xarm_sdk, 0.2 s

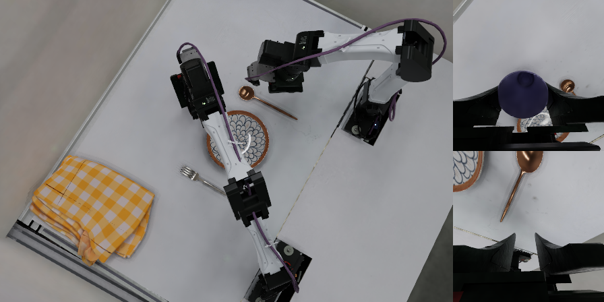R 253 -213 99, 13 10 -99, 58 -81 0, 44. L 487 -58 93, 49 -40 -77, -63 -78 1, 82. Camera 201 229 1224, 10 -14 -98, -86 -51 -1
right.set_servo_cartesian([253.4, -212.8, 99.0, -179.7, -9.3, 35.7])
right.set_gripper_position(387)
left.set_servo_cartesian([487.0, -57.5, 92.9, 179.6, -39.5, -38.4])
left.set_gripper_position(728)

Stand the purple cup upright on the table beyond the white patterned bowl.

right.set_servo_cartesian([253.3, -212.5, 99.0, -179.7, -9.3, 35.7])
right.set_gripper_position(390)
left.set_servo_cartesian([485.2, -61.7, 100.7, 180.1, -40.7, -38.8])
left.set_gripper_position(597)
